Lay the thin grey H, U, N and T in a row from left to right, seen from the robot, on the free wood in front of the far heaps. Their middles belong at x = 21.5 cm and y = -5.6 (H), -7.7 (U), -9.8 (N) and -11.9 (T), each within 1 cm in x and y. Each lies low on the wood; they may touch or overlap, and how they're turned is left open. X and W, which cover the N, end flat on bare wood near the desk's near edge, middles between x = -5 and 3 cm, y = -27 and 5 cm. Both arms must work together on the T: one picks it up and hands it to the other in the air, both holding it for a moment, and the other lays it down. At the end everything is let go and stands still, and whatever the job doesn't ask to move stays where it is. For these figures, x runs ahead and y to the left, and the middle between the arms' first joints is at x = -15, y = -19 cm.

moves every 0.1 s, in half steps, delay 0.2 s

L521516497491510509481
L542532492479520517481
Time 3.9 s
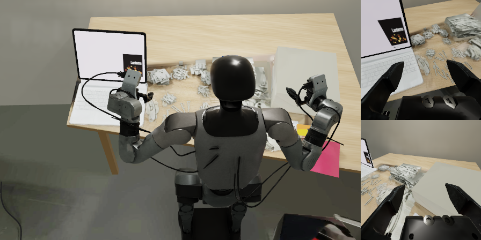C556 R605763463459528587591506541083e600769392 L468767458531560573594494465082e464763395

L556542490472528524490
L560546488472528526500
L560548488472528524500
L560548486472528524500
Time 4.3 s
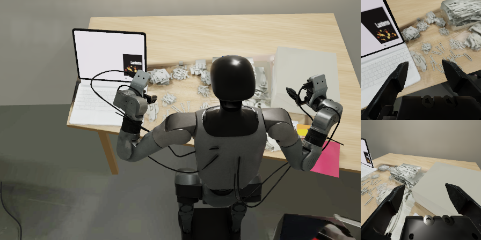C556 R605763463459528587591506541083e600769392 L475772457532572562589499455064e462761396

L558548486470528524500
L559548484470528526500e471420547
L565550483473528522500e478428554
L583554471472532512500e494456558
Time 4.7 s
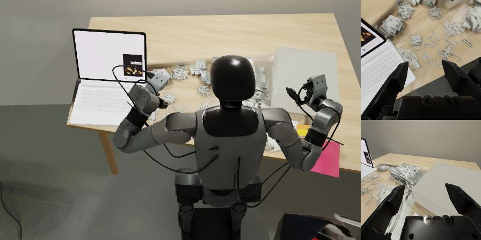C556 R605763463459528587591506541083e600769392 L484780456529585544579505439064e460756403

L571548467477528505500
L558552472479526507500
L553546483485524508500
L550542487486524510500
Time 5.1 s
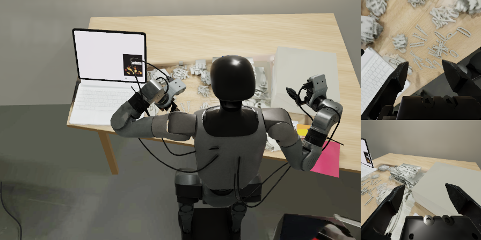C556 R605763463459528587591506541083e600769392 L497789453526592527565504424064e459748414

L526532485489514507500
L522526489491512507500
L523520495493512505500
L525516497495512503500e514496528
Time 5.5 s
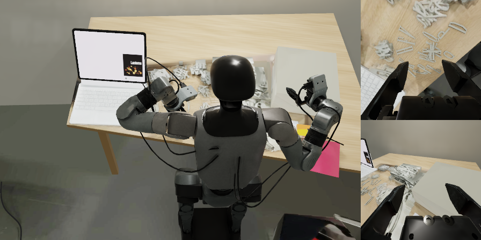C556 R605763463459528587591506541083e600769392 L503795451525595518556501417064e462750421

L517516496495510505500
L518512499496508501500
L516508500498506502500
L510506501500506502500e504484515
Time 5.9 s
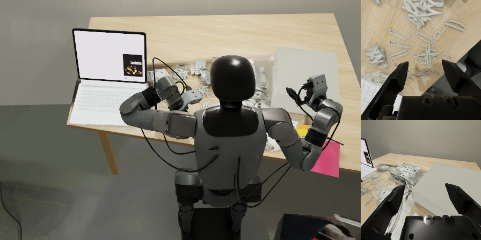C556 R605763463459528587591506541083e600769392 L508798449524596513549499413064e464750424

L511504506500506502500e502478516
L514504502
L516508498496504499500
L510502501
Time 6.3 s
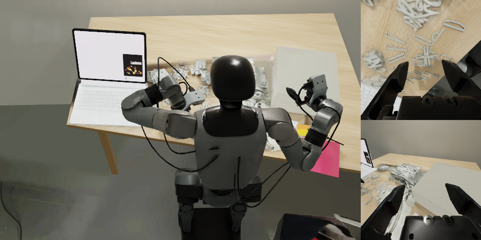C556 R605763463459528587591506541083e600769392 L509799449522597512547500412064e465748427

L505498507e501490508
L501494508e499488506
L503494506
L505494505
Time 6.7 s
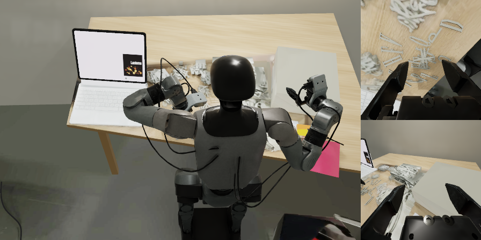C556 R605763463459528587591506541083e600769392 L510800449522597509545498411064e465748428

L505494507
L503494506
L503496505
L501498504
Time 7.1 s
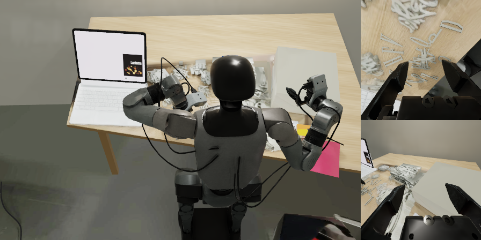C556 R605763463459528587591506541083e600769392 L510800449522597509545498411064e465748428

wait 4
L500510502
L500518500502498500500
L500522498
L501520496500496500500e498492500
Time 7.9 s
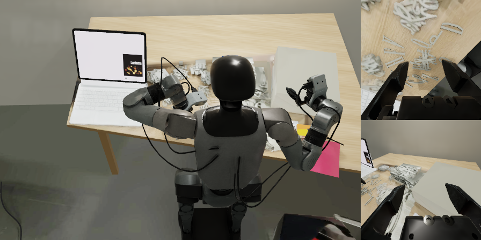C556 R605763463459528587591506541083e600769392 L510800450523597510546499411064e465748428

L500518500e497488504
L501520494
L501520490496498499500
L501518494
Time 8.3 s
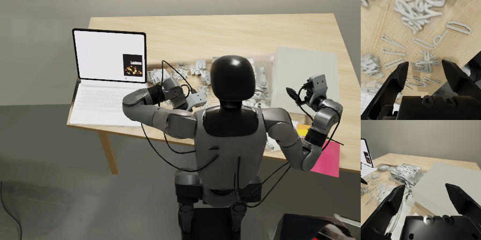C556 R605763463459528587591506541083e600769392 L510803450522597512547500412064e465747428

L501512496
L500508498
L499504496e499492504
L499504496e499492504
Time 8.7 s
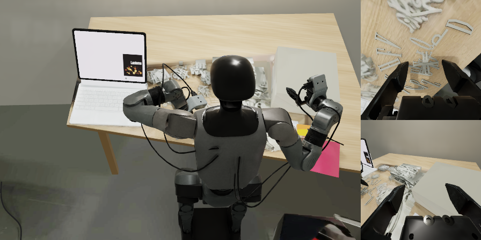C556 R605763463459528587591506541083e600769392 L511805450523597512548499412064e465748428

L499504494
L501504492
L501502496
hold
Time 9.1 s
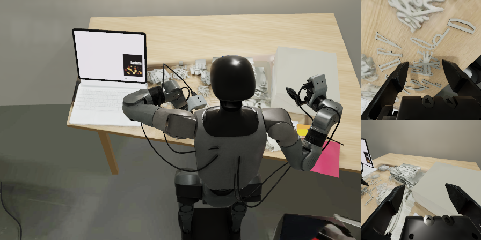C556 R605763463459528587591506541083e600769392 L511806450522597512548500412064e465747428

hold
hold
hold
hold
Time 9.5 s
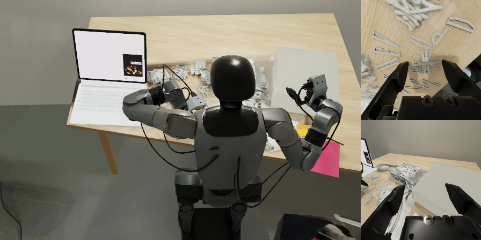C556 R605763463459528587591506541083e600769392 L511806449522597511548499412064e465747428

L500500500500498500483
L500500500500500500483
L500500500500500500492
hold
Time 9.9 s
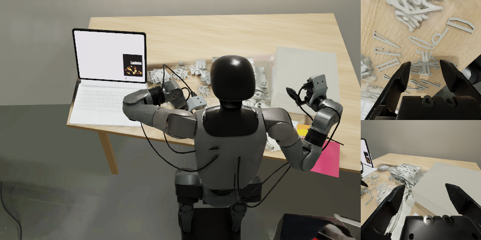C556 R605763463459528587591506541083e600769392 L511806449522597511548499412054e465747428

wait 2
L500490500500500500506
L500480500
L500462498
L501452496
L501466496
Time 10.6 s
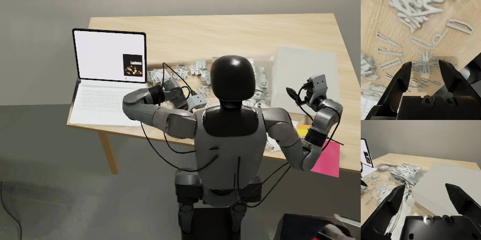C556 R605763463459528587591506541083e600769392 L510803450522597512549500413051e465746428

L501484494
L501496496
hold
hold
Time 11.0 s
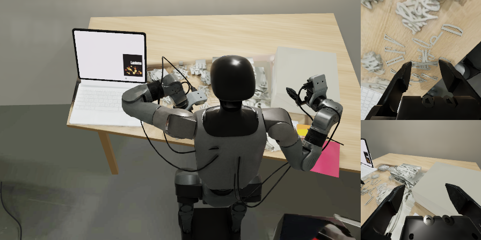C556 R605763463459528587591506541083e600769392 L510799450522597511548499413051e465744429

hold
hold
hold
hold
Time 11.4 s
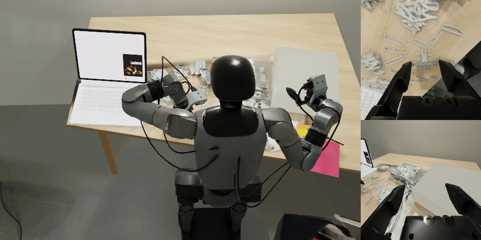C556 R605763463459528587591506541083e600769392 L510799450522597511548499412051e465744429

L523502479500510500500
L544506462500520500500
L554508449498524500500
L534508462498516502500
L525514467496512501500e517492521
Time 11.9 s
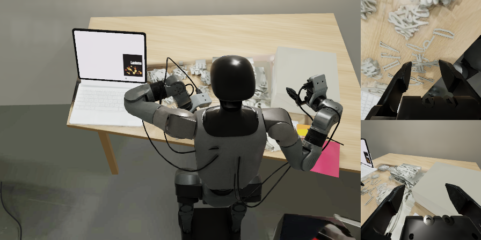C556 R605763463459528587591506541083e600769392 L516799446524597511542500409051e467745431

L524518471498512502500e517494521
L527522467496512501500
L522520469496510501500
L513512482496506499500
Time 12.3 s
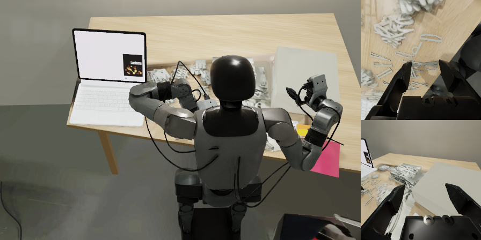C556 R605763463459528587591506541083e600769392 L521800442524597509534501406051e470745435

L504514488
L501518494
L500518498e502502500
L502518498e504502503
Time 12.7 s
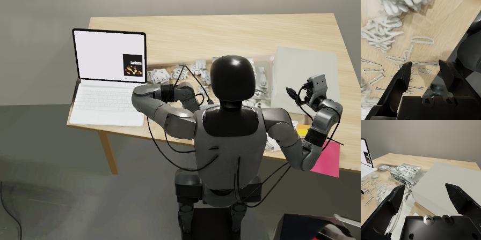C556 R605763463459528587591506541083e600769392 L523803439524597507531499405051e472747436

L500520498
L500520498
L501516496
L501510496
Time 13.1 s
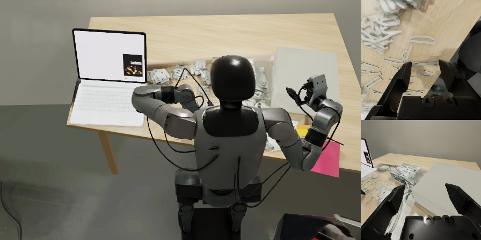C556 R605763463459528587591506541083e600769392 L523805439524597507530499405051e472748436

L501506496
L501506496
L501506496
L500504498
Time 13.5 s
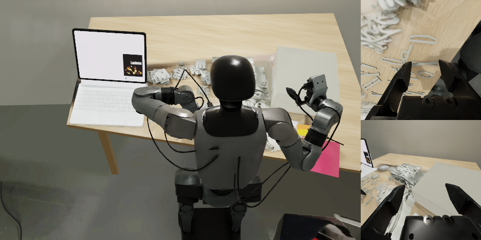C556 R605763463459528587591506541083e600769392 L523806439524597507530499405051e472748436

hold
hold
hold
L500500500500500500514
L500500500500500500507
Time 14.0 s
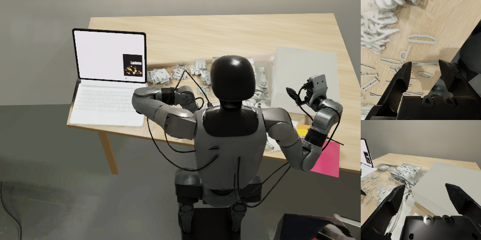C556 R605763463459528587591506541083e600769392 L523807438524597507530499405051e472749435

hold
hold
hold
hold
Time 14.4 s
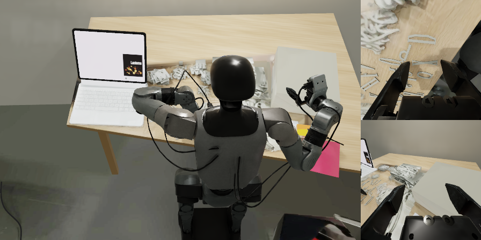C556 R605763463459528587591506541083e600769392 L523807438524597507530499405059e472748436

hold
L498474502500500500504
L495446505
L494450503500518502500
L492472499498534502500
L489488507501544504500
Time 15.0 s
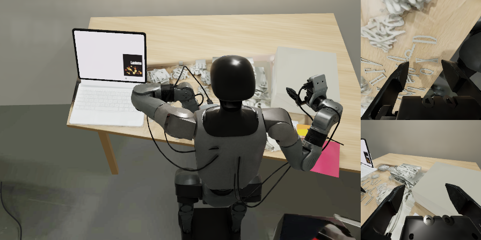C556 R605763463459528587591506541083e600769392 L522802440524597507530500404062e472745436

L485490518505546505500
L485492522507546505500e492460501
L483496522508546503500e490454499
L486500514504546503500
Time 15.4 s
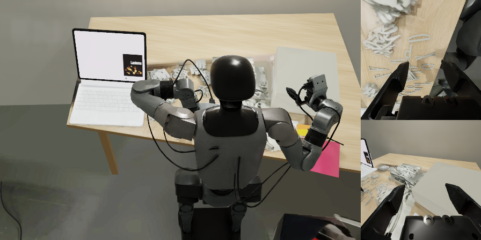C556 R605763463459528587591506541083e600769392 L521799440523597499505498400062e471742437

L484502510502548502500
L486500512501548504500
L484500516503548505500
L483500518503546505500
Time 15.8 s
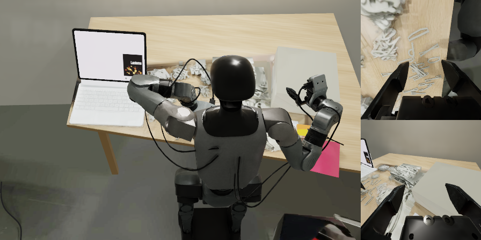C556 R605763463459528587591506541083e600769392 L518799442521598495477500403062e470734437

L481500518504546503500
L483498518504546503500
L483498518504546503500
L483496518503544505500
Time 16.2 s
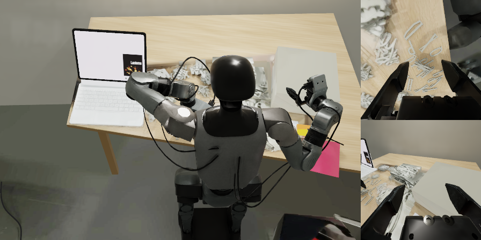C556 R605763463459528587591506541083e600769392 L515799444518598490451500413062e469731436

L485496518503538505500
L488496516504532503500
L490498515504530503500e498506498
L490496515504530503500e498506498
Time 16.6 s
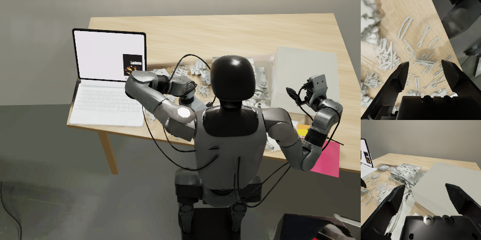C556 R605763463459528587591506541083e600769392 L513798446513598486431499428062e469729436

L491494519504530501500
L496492518504520499500
L498494512504508499500
L501494510
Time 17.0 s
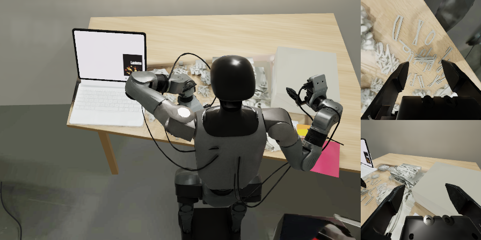C556 R605763463459528587591506541083e600769392 L510799447509598483418498442062e469730436

L501494510
L501494510
L501496510
L501496508
L501498506
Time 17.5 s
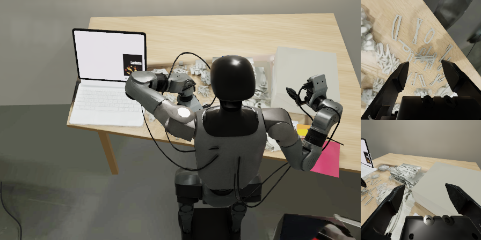C556 R605763463459528587591506541083e600769392 L510798447509598484418499443062e469730436

L501498504
hold
hold
hold
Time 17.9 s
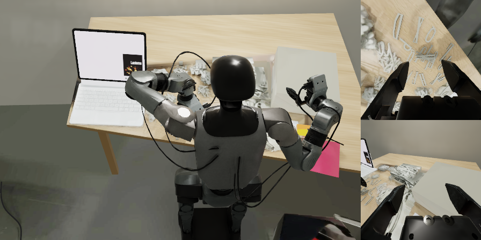C556 R605763463459528587591506541083e600769392 L510798448510598485418499443062e469730436

hold
L500512498
L498522498
L497528495
L495526495
L497522495
L497520495498502502500
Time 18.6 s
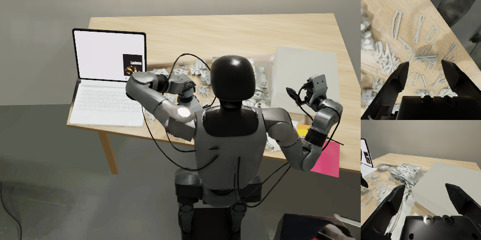C556 R605763463459528587591506541083e600769392 L511801448510598486418500443062e470732437

L497520495
L497518494
L495518493
L497514494
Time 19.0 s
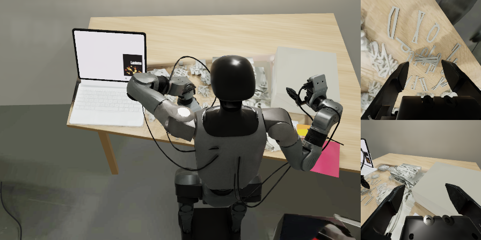C556 R605763463459528587591506541083e600769392 L510804448510598486418500443062e470733437

L497510494
L499506494
L497504494
L497504494
